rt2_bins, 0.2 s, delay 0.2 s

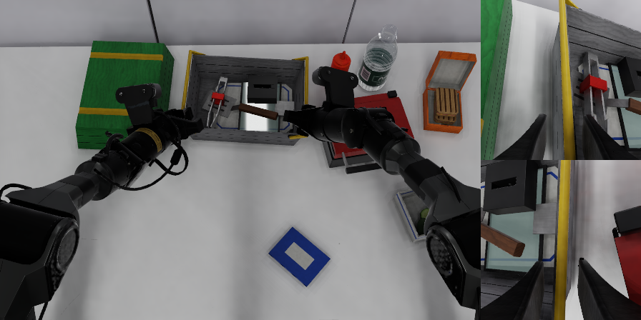R 499 -101 72, 52 31 -80, -1 -93 -37, 25. L 512 135 73, 74 -33 -58, -11 -92 38, 25. Camera 17 24 924, 43 0 -90, 0 -100 0

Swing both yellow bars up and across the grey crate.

0 128 133 134 128 128 128 193 127 123 133 128 128 128 193
